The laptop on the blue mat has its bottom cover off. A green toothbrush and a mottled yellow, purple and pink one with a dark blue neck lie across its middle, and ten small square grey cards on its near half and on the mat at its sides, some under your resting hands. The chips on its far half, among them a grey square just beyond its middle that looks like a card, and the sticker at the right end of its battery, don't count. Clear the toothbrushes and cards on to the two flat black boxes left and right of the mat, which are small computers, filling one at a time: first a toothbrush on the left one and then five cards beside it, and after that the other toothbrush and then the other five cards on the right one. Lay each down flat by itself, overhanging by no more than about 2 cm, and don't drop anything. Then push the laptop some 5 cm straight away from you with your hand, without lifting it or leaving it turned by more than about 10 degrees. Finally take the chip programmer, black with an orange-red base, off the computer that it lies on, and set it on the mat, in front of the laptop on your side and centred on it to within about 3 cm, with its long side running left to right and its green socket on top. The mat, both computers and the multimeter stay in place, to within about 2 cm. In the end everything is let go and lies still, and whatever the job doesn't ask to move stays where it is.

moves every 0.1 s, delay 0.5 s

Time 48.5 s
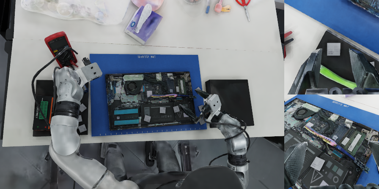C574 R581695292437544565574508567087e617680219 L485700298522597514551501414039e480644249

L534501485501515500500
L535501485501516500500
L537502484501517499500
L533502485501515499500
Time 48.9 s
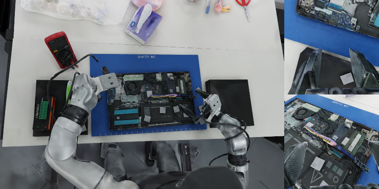C574 R581695292437544565574508567087e617680219 L499700292524597508535499406039e479642247

L533502485501515499500
L535502485501516500500
L533501485501515500500
L532501485501514500500
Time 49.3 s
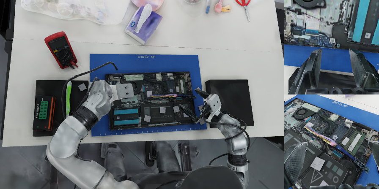C574 R581695292437544565574508567087e617680219 L511701287526597504517499401039e480642249

L532502486502514500500
L528501488502512500500
L523501491502509500500
L520500493502507499500e511508506
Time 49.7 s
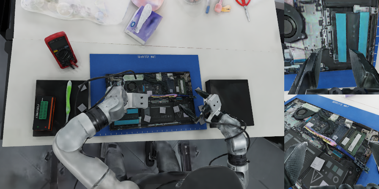C574 R581695292437544565574508567087e617680219 L523703281527596498499499400039e483644252

L520500493501507499500
L515498496502505499500
L512498497501504499500
L511497498502504499500
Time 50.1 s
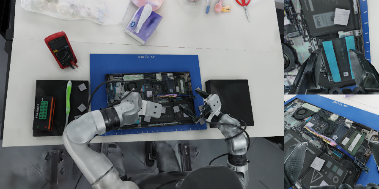C574 R581695292437544565574508567087e617680219 L533704277526596494484499401039e488645256

L512497498502504498500
L511497498502503499500
L510497498502503499500
L510497499502503499500
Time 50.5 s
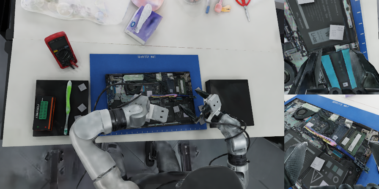C574 R581695292437544565574508567087e617680219 L539705274525596493478499403039e492647258

L510498499501503498500
L508498499501502498500
L505497501
L503497501
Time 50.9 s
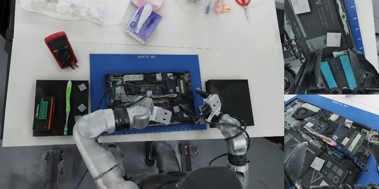C574 R581695292437544565574508567087e617680219 L541705273525597492474498403039e494648259

L503497500
L504497500
L504497500
L503498501
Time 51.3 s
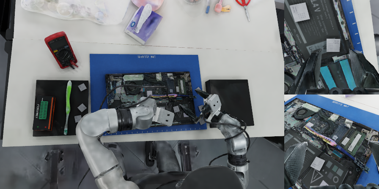C574 R581695292437544565574508567087e617680219 L543705272525597492473499404039e495648260

L502499500
hold
hold
hold
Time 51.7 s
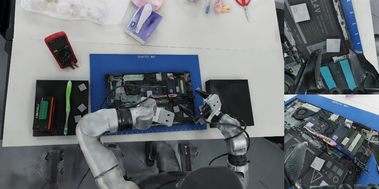C574 R581695292437544565574508567087e617680219 L544705272525596492473499404039e495648260

hold
L500505501
L500508501
L499510501
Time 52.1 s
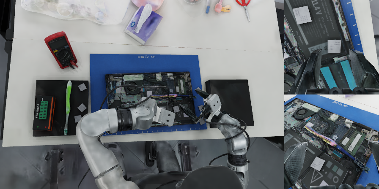C574 R581695292437544565574508567087e617680219 L544705272526596492472500404039e495648260

L498510501
L498509501
L499509501
L499509500
L499508500
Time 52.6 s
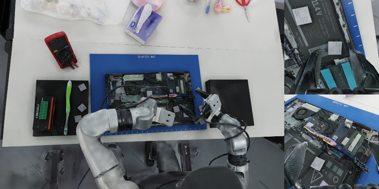C574 R581695292437544565574508567087e617680219 L545706272527596493472500404039e496649260

L498505500500500501460
L498503500500500501460
L498503498499500501474
L498503497499500501479
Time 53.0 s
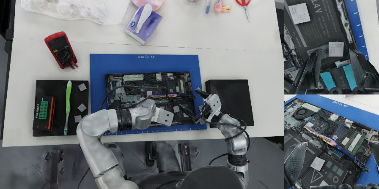C574 R581695292437544565574508567087e617680219 L544709273527596493472500404039e496651260

L498503497499500501479
L498503497499500501479
L498503497
L498503497
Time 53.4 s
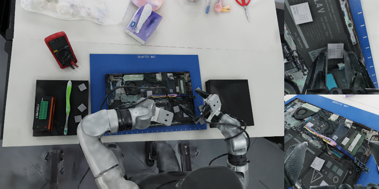C574 R581695292437544565574508567087e617680219 L545710274527596494472502404021e496651260

L498503497
L498503497
L498503497
L498503497
L498503497
L498503497
L497492497
L497480497
L490470500499498501490
L486466505499497499490
L475477508499496499490
L469487510499496499490
L467493510500496499490
L465497511501496499490
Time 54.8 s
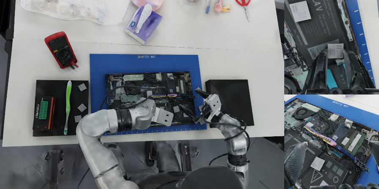C574 R581695292437544565574508567087e617680219 L543707273525597494472501404021e495649259

L464499512500496499490
L462499513500495499490
L474498510501497500490
L473498510501496500490
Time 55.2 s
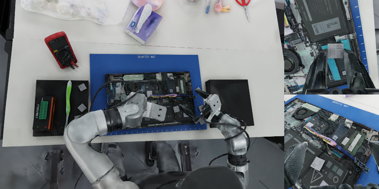C574 R581695292437544565574508567087e617680219 L534700276526596494478500402021e488644256

L469499511500496500490
L460499514500493500490
L472499511501496499490
L472498511501496499490
